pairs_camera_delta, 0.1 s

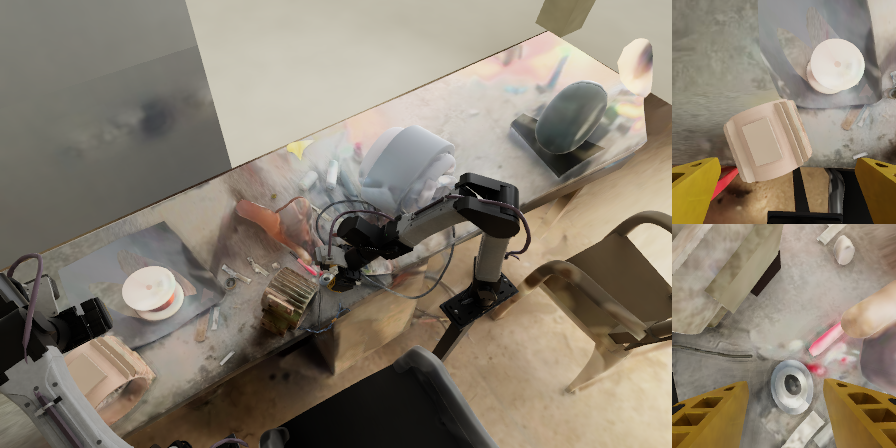R -18 140 1120, -67 50 55, -17 -82 54, 52. L -476 192 739, -28 18 94, 84 -43 33, 94. Camera 1037, 2 -57 -82

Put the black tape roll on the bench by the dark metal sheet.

R: position x=-6 y=+5 z=+10 rotation rx=-0.6 ry=-2.6 rz=-3.1 grip=+1 | L: position x=+0 y=+0 z=+0 rotation rx=+0.0 ry=+0.0 rz=+0.0
